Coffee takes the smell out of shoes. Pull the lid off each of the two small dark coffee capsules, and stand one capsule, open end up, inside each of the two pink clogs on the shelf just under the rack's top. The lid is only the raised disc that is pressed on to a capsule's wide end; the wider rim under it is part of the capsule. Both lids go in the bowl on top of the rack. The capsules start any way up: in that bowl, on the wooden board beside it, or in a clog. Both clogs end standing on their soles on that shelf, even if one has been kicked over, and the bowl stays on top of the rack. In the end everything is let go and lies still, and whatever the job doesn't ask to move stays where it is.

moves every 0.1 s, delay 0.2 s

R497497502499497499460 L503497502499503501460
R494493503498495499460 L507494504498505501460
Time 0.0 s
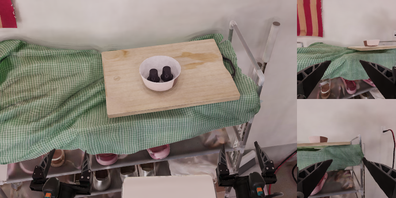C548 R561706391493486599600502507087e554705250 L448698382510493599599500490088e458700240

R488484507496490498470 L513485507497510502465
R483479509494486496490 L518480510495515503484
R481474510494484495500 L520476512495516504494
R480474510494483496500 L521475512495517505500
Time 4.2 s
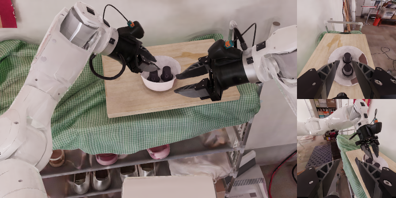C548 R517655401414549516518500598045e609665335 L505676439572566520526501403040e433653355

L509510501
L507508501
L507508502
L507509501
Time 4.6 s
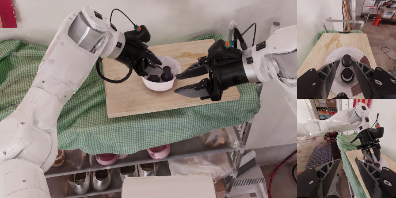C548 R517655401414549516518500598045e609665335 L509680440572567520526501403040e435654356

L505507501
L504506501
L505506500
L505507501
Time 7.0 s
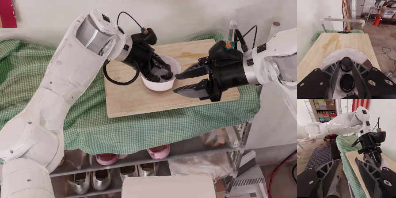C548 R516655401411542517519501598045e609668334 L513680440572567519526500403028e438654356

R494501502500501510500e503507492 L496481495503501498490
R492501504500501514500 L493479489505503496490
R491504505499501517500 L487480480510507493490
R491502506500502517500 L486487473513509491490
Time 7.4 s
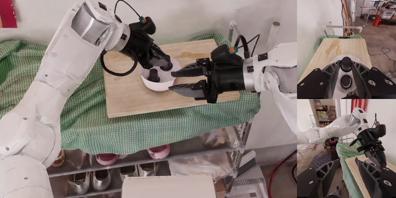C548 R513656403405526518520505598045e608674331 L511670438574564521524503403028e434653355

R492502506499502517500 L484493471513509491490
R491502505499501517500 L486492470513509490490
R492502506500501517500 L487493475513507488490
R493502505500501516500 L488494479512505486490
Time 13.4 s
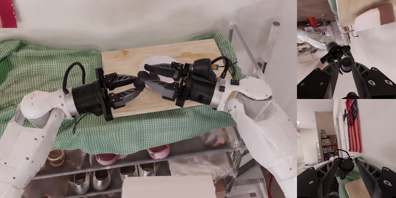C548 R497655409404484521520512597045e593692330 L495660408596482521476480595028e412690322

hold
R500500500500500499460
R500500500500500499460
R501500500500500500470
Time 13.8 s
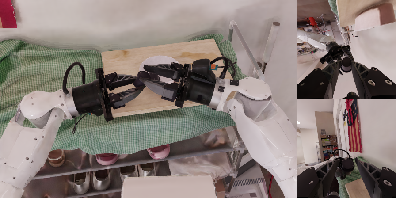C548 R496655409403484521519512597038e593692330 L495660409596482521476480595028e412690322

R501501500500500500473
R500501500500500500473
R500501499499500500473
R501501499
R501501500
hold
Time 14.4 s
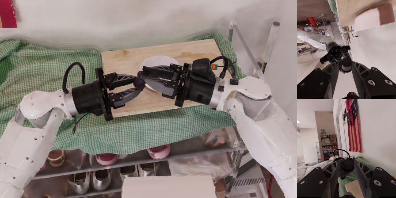C548 R496655409403485521520512597029e593692330 L495660409596481521476480595028e412690322

hold
L500500499500500500519
L500500499500500500519
L500500500500500500516
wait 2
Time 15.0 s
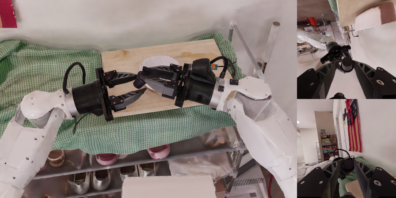C548 R496655409403485521519512597029e593692330 L495660408596481520476480595045e412690322

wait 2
R499499500500500496490 L499500501498500504500
R498499500500500493490 L499500500496500507500
R496497500501499488490 L500499500494499512500
R495499500501499484490 L501500500492498515500
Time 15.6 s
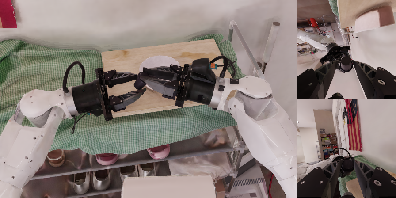C548 R496655409403490521520512597029e594689332 L495660409597487521477482596046e410688322

R496496500501499482490 L500498499492499516500
R495497499501498482490 L500499499492499517500
R495496500501498483490 L500499500492499517500
R496498501501499483490 L500499499492499517500
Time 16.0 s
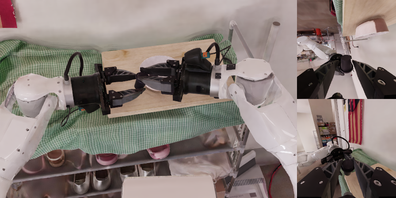C548 R495655409403511519520508598029e596682337 L495661409597509523478490597046e407682324

R496497501501499482490 L500499499492499517500
R496497501501498482490 L500498500492499516500
R496497501501498486490 L500499501494499513500
R496498501500499489490 L500500501495499510500
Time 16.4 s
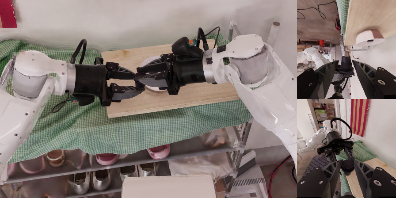C548 R493655409409538517519501598029e595670345 L495661409590538521477499597046e405672330

R497499501500500494490e501482505 L500500500498500505500
R498498500e503490501
hold
hold
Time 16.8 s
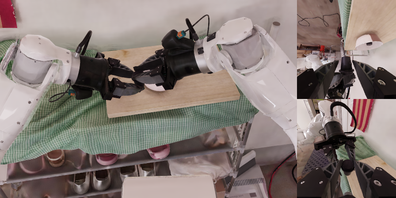C548 R492655409413546516518500598029e595662348 L495660409587546520477501597046e406667333

hold
L500500500500500500460
L500500500500500500460
L500500500500500500469
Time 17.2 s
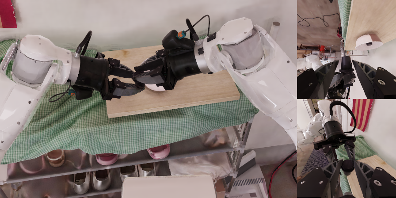C548 R493655409413546516518500598029e595662348 L495660409587546520477501597032e406667333

L500500500500499500473
L500500500500499500473
L500500500500500500473
hold
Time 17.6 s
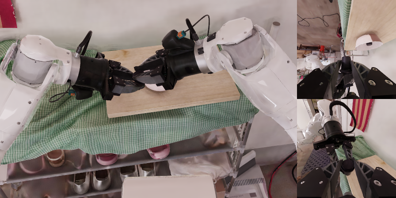C548 R493655409413546517519499598029e595662348 L495660409586546521477500597029e406667333

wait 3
R500498500 L500501500
R500497500 L500502500
R502496503499500499490 L501506498499499500490
R503496505499501497490 L502510496499497501490
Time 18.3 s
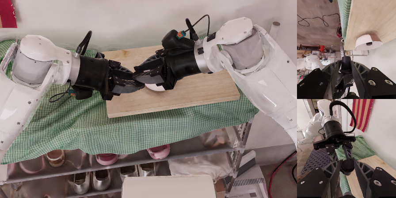C548 R493654409413547517519499598029e595661348 L495660409587546520477500597029e406668333

R509504514497503491490e501472505 L505517488500492500490
R513511519495503487490e499464507 L508524481501488500490e484516472
R512508516497503491490 L506518483500493500490e487506479
R511509515497503491490 L504519484500493501490
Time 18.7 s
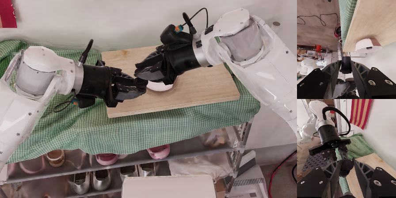C548 R495655413419556517520500598029e594654350 L497667406584546530465501594028e404672328

R512513516496504488490 L503526484500488501490
R512511517496504489490 L505526481499489501490
R512512517496503489490e490473505 L500525485500489500490e488503474
R514513519496504488490e487469505 L495529489500487500490e484497471
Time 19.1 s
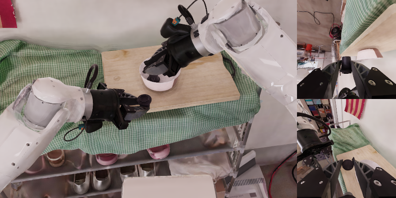C548 R500659419429568518525501597029e591644353 L498677400578547542452501588028e399676317

R513510517496504489490 L494531489499489501490
R513511517496503489490 L494530489499490500490
R514513519496504488490 L491532491500488500490
R513512518496504489490 L492530491499489501490
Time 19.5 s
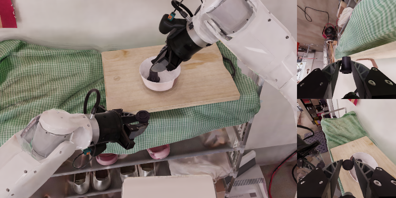C548 R504664426442579516529501596029e585634355 L495688397569547555437500578028e396678307

R513511517496504489490 L492530491499488501490
R514511518497504489490 L490531492500487500490e497501482
R512509516497503490490 L492531490499489500490e498501485
R510507512497503493490e474486502 L491531492499488500490
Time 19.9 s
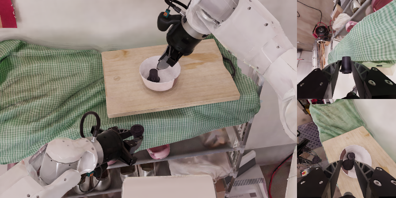C548 R509669433456589515533501594029e575628357 L491700395557547567424500565028e395680299

R507505510498503495490e479488501 L489532495499487500490
R509504509500503495490 L490530494499489500490
R503502503 L487528499499488500490
L482530503499487500490
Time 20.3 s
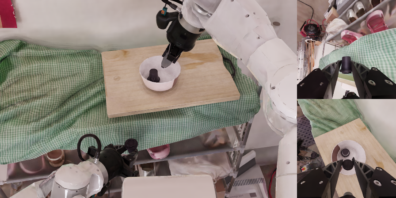C548 R512671437464592514536500593029e566624358 L486712393544547576414500550028e396683294

L484527503499488500490
L482527504499488500490
Re495494499 L480528506499487500490
Re495493498 L481527505499488501490
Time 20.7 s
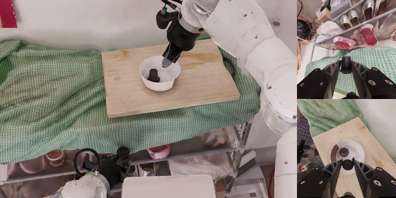C548 R512671437465593514536500593029e565624358 L480722394532548582407500536028e399687291

R502500502 L483526507499488500490
L481528510499486500490
L484524509499488500490
L489521515499488500490
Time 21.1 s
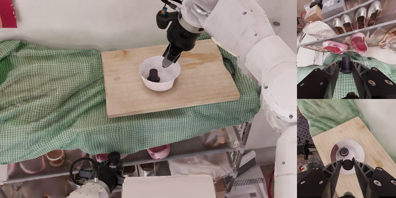C548 R512671437465593514537500593029e564622357 L471734398514548587401500516028e404695289

L490520523499486500490
L493517522500488500490
Re496494498 L494513520500490501490
Re496493498 L495511519499491500490
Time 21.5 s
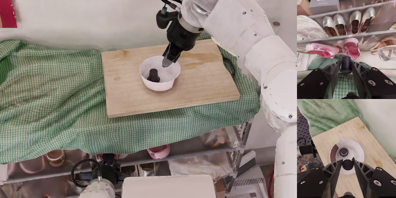C548 R512671437465593514537500593029e564621357 L467742405499549587400500498028e413703292

R503500501 L497508517500493500490
L497507513500494500490
L497506510500495500490
R502499501 L498504508500496500490
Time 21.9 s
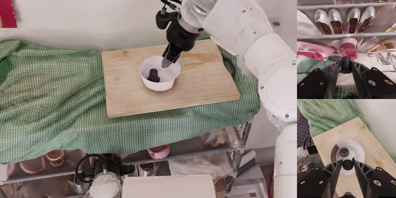C548 R512671437465593513536500593029e564620357 L465745412489549586401500488028e420707296

R502499501 L498503507500497500490
L499503507500497500490
L498503507500497501490
Re495495499 L498503506500497500490
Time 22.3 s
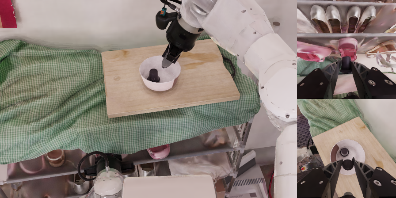C548 R512671437465593514536500593029e564620357 L465747415485549586401500483028e424709298

Re495495498 L498503505
L499501503
L499499502
hold
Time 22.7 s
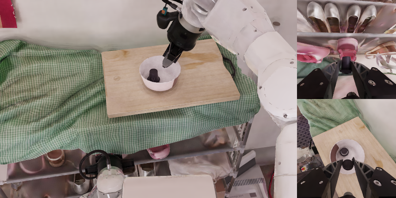C548 R513671437465593514537500593029e563619356 L464748417483549585402500481028e426710300

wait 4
R499505500 L499503506500499500490
R499511501 L497506512
R498518500 L494509517
R499519499 L493511518500498501490
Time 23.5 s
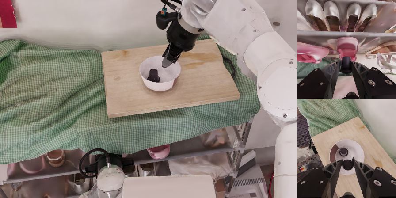C548 R512673438465593514536499593029e563619356 L464749419482549585402500480028e427710302

R499516499 L494510516
R499514499 L497510511
R499513499 L497510506
R499512499 L498510504
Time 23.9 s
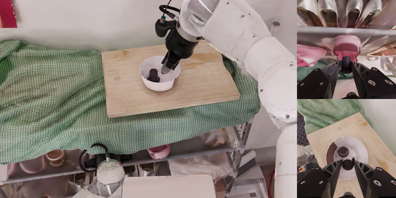C548 R512679438465593514537499593029e565621357 L461753426481549585402500478028e430710305

R499510499 L499508504
R499507499 L499506503
R500507499e498500500 L500506502
R500507500 L500507502
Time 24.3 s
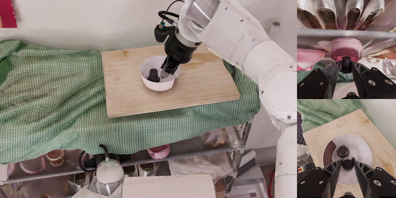C548 R511683438465593514536499593029e565623357 L461756427481549585402499478028e431710307

R501508500 L500507502
R499505500 L499504501
R500504499
hold
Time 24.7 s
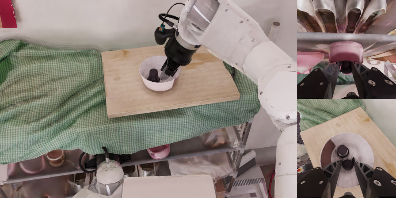C548 R511684438465593514537499593029e565623357 L460758428481549585402499478028e431710307

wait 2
L500503500
L500506500
L500508500
L500508500
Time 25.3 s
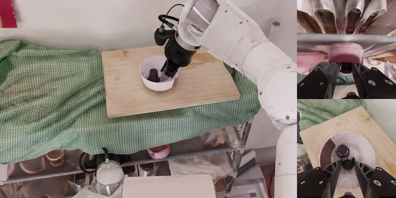C548 R511685438465593514537500593029e565623358 L460760428481549585402499478028e432710308

L500508500
L500500500
L500500500
hold
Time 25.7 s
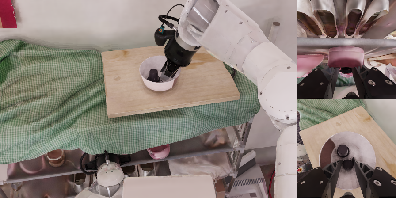C548 R511685438465593514537500593029e565623358 L461761428481549585402499478028e432710308

hold
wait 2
R499500500500500500514 L499501499501500500514
R499500500500500500512 L500501500501500500511
R500500500500500500510 L500501499500500500509
